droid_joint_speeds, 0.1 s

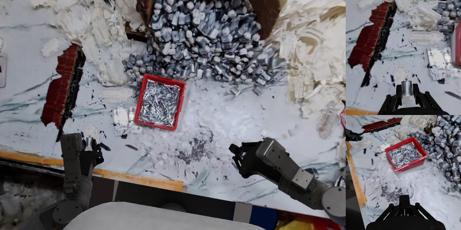R joints -39 31 -1 -119 -1 9 49, 240 -103 178, 35 76 -54, 91 -42 0, 0. L joints 44 44 35 -115 -43 -13 51, 196 262 64, 71 18 -68, 26 -96 2, 21. Camera 145 23 977, 18 3 -98, 18 -98 0

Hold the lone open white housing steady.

[0.00, 0.00, 0.00, 0.00, 0.00, 0.00, 0.00, 1.00, 0.35, 0.37, 0.02, -0.10, 0.00, -0.15, -0.09, 0.89]
